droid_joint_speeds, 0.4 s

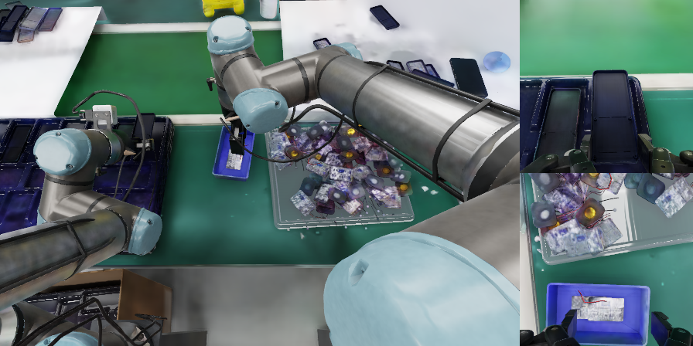R joints 112 -71 98 -117 -90 -61, 490 42 125, 0 0 -100, -99 12 0, 78. L joints 70 -86 144 -181 -79 -196, 500 323 95, 57 0 -82, 0 -100 0, 52. Camera 69 -7 756, 46 1 -89, -1 -100 -1

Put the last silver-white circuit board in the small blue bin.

[0.00, 0.00, 0.00, 0.00, 0.00, 0.00, 0.11, 0.00, 0.00, 0.00, 0.00, 0.00, 0.00, 0.86]
